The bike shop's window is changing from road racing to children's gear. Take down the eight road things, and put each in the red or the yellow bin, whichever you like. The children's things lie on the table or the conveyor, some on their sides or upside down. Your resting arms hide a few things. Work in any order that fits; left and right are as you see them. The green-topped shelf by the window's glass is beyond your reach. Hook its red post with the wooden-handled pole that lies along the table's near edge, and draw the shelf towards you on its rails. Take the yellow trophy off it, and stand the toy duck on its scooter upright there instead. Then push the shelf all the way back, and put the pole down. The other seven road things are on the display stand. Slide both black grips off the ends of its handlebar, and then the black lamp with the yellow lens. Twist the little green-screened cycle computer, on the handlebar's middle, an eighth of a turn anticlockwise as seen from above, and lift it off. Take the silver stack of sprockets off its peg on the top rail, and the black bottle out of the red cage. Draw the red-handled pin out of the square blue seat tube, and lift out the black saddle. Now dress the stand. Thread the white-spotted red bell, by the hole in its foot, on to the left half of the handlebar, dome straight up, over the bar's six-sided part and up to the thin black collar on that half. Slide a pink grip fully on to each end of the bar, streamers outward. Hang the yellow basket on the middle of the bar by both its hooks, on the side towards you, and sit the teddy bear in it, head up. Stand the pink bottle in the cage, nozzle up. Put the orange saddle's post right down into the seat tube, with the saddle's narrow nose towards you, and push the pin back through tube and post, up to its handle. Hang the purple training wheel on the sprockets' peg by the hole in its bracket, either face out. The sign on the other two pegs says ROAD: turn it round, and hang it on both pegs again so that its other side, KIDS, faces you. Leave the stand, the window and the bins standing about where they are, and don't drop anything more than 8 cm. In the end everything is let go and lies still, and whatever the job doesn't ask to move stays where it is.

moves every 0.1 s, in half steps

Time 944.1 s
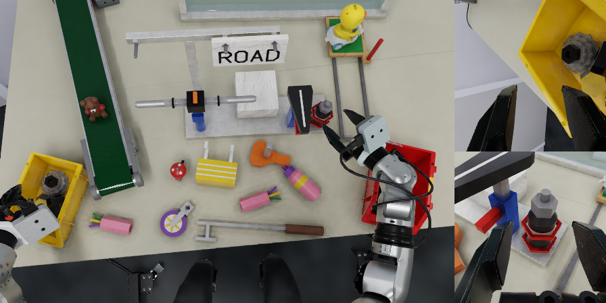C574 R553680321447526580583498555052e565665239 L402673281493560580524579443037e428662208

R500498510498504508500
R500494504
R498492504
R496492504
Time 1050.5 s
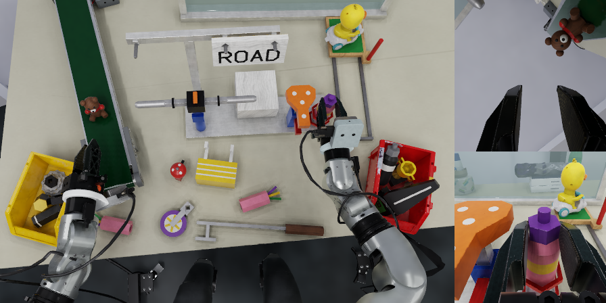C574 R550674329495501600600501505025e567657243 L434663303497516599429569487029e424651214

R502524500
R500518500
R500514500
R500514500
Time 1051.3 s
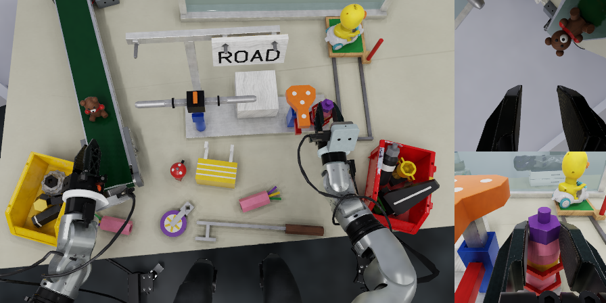C574 R550680329495501600600501505025e565661243 L434663303497516599429569487029e424651214

R500508500
hold
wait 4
R500500498
hold
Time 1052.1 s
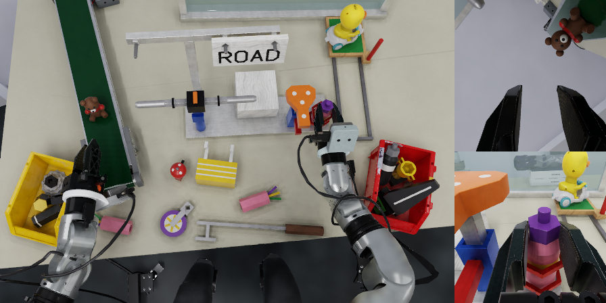C574 R550681329495500600600501505025e564661243 L434663303497516599429569487029e424651214

hold
R502500498500500500523
R502500498500500500523
R502500500500502500515
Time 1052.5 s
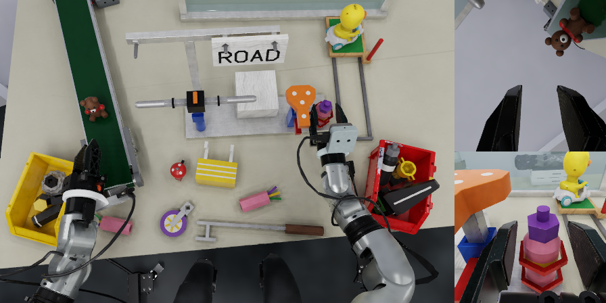C574 R549681329495501600600501505045e564662243 L434663303497516599429569487029e424651214

hold
hold
hold
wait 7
R501500478 L518490509504504490500
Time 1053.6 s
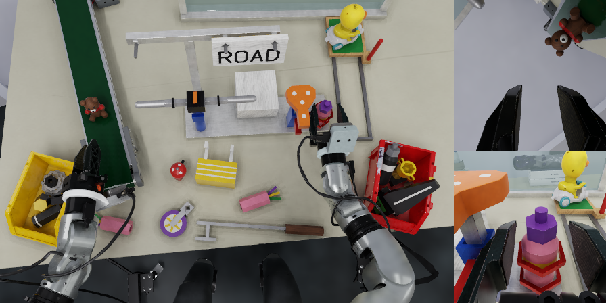C574 R550681328496500600600501504047e565661242 L434663303497516599429570487029e424651214

R502500458 L535480518509508480500
R495500444 L563472527510514466500
R497498444 L579470532510518460500
R494496464 L596464536508524454520
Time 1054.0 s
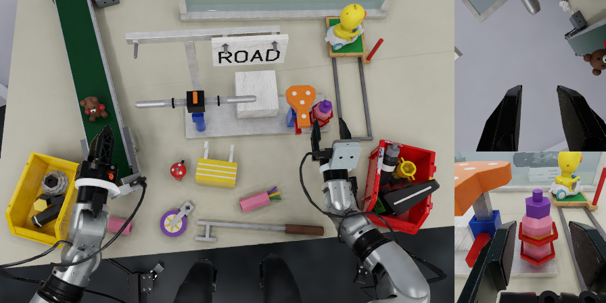C574 R551681320496501600600501504047e569660237 L445656308507506600444583499033e426657220

R495496484 L606460539506528452520
R498498496 L610460539500528454532
L608462539496528456522
L610462537492528462526
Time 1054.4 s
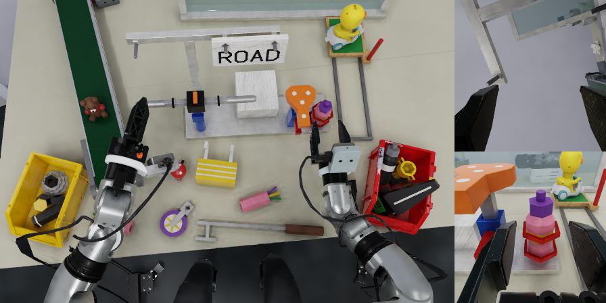C574 R550681319495500600600501505047e570660237 L463646316524498597470595510070e433662233

L614462537488530463516
L616464537481528467509
L614466537477528471500
L603474533475522479500
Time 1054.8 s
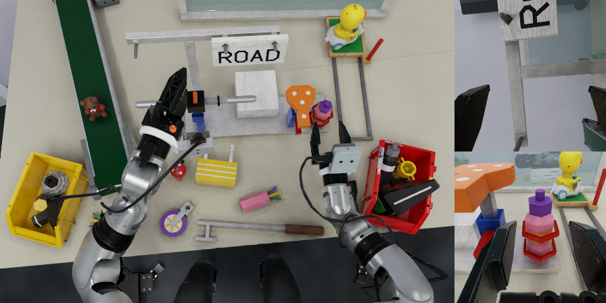C574 R550681319495500600600501505047e570660236 L483637322539499592492600505081e443661247

L593480530475518483500
L577492526474512489500
L561498523474508491500
L539502514482506495500
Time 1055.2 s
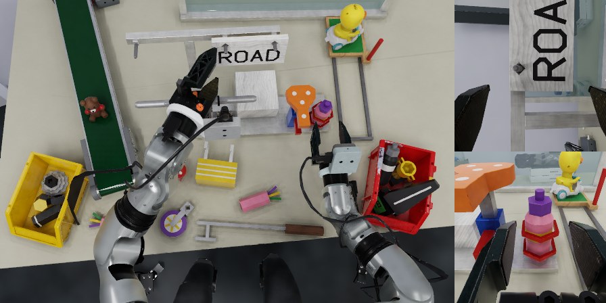C574 R550681318495500600600501505047e570660236 L494635327545508589500600491081e451657255

L522502505492504500500
L512500499
L516494495
L514492495
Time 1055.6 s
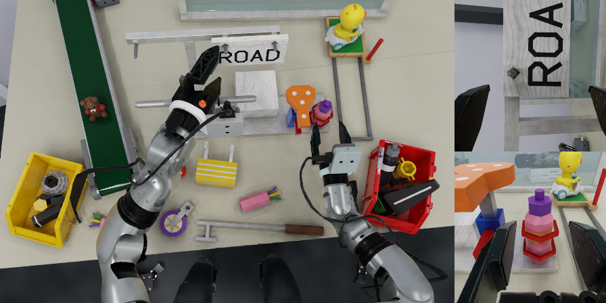C574 R550681318495500600600501505047e570660236 L495636328545511589500599488081e452656256

L514492495
L512494497
L508496496
L506496498
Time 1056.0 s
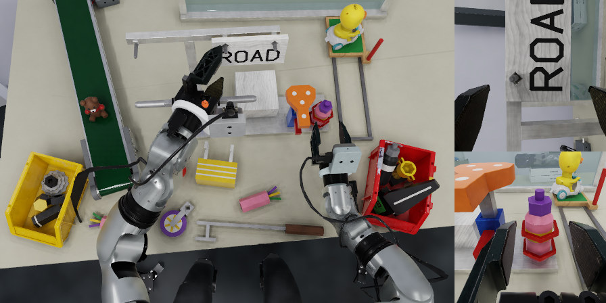C574 R550681318495500600600501505047e570660236 L496636328545511588500599488081e453656256

L504496498
hold
hold
hold
L507504514498500498500
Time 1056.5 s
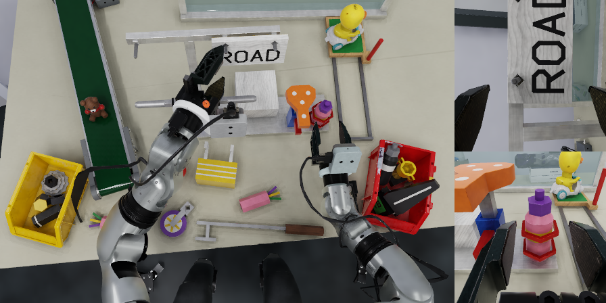C574 R550681318495500600600501505047e570660236 L497635328546510588500599489081e453656257

L513506525
L511508525
L505510524
L507506522
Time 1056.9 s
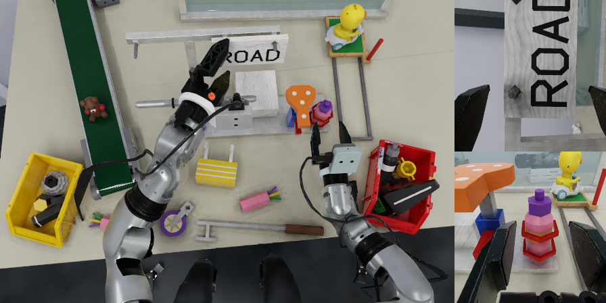C574 R550681318495500600600501504047e570660236 L499636331546510588501599488081e456655258

L507504522498498500500
L503506514
L503504514
L505502514
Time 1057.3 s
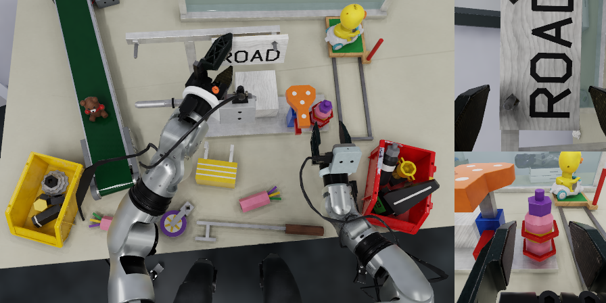C574 R550681318496500600600501504047e570660236 L500637334545511588501599487081e458653259

L505502516
L505504516
L503504512
L502502506500500500471
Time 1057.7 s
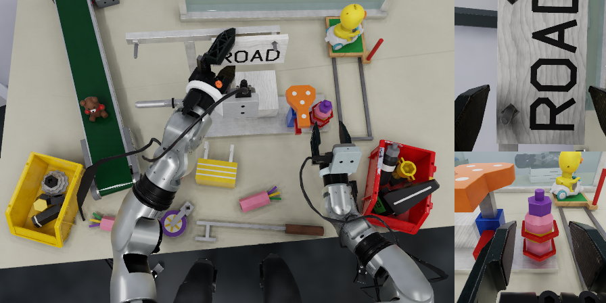C574 R550681318496500600600501504047e570660236 L501637336545511588501599487076e460652260

L500500502500500500471
L500500500500500500482
L500504500498500500491
L500504500498500500491
L500504500498500500491
L498504500
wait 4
L500500490
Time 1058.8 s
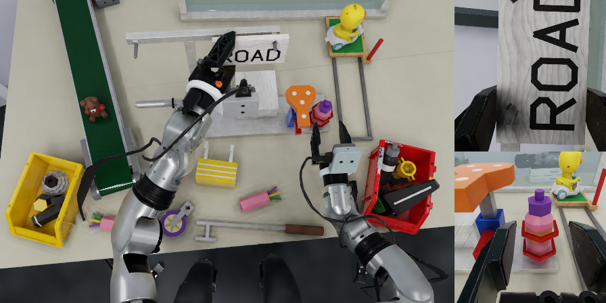C574 R550681318496500600600501504047e570660236 L501636336546511588501599487063e460652260

L501500480
L501498474
L503496472
L501496472
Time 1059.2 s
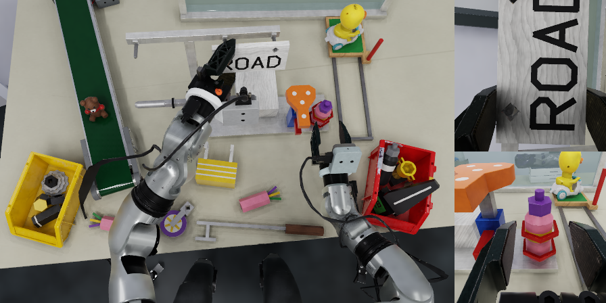C574 R550681318496500600600501504047e570660236 L501636332546512588502599486063e458654259

L503496470
L503496470
L501494470
L499486482506498500490
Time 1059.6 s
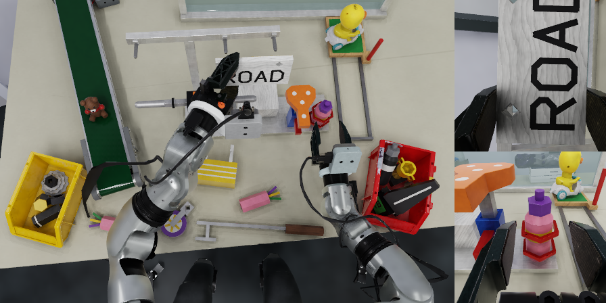C574 R550681318496500600600501504047e570660236 L503637327547514587501599484062e457656258

L494484494508496500490
L496488500508496500490
L496488502508498500490
L496488502506498500490
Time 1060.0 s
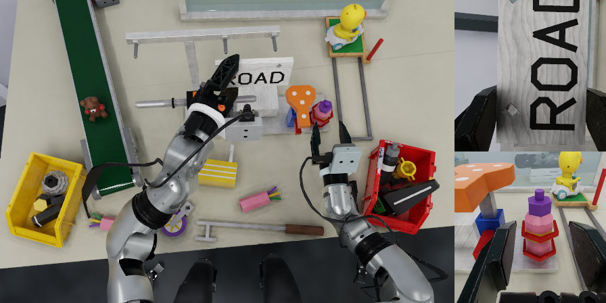C574 R550681318496500600600501504047e570660236 L503637326547513587501599484062e457656258

L496488502506498500490
L494490502
L496492502
L498494502
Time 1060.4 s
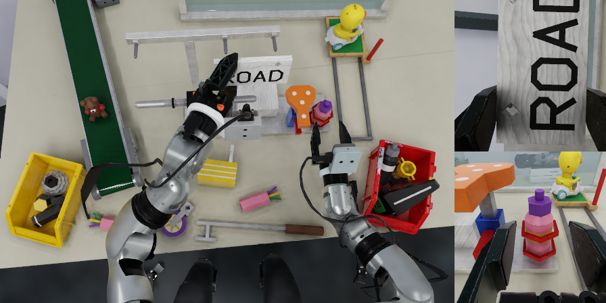C574 R550681318496500600600501504047e570660236 L502636326546512588501599486062e456656258

L500496500
hold
hold
R483502487500490502500
R463504476502480504500
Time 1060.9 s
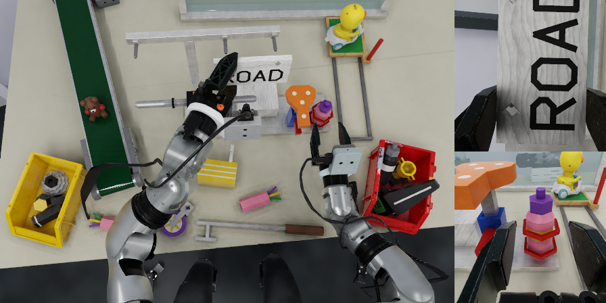C574 R549681317493501600600502507047e570660236 L502636326546511588501599487062e456656258

R442502463502468506500
R428500457504460508500
R424498452504456508500 L502508492490506492490
R422498452504454508500 L505516484483512485490
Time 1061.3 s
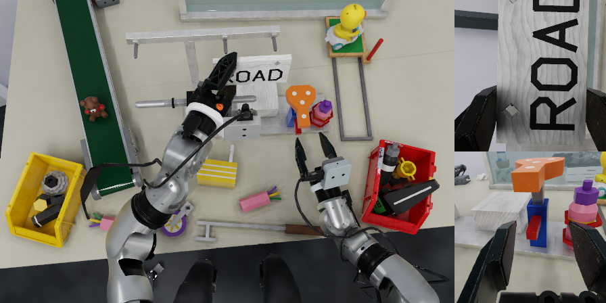C574 R538681310471498596595506529047e572660233 L502636326546512588502599485062e456657257

R426496457502454506510 L507522476475518477490
R430498461500452504510 L509528472471518477490
R435496467500452504512 L507528470469518473490
R439496473498452506507 L507530470467520472490
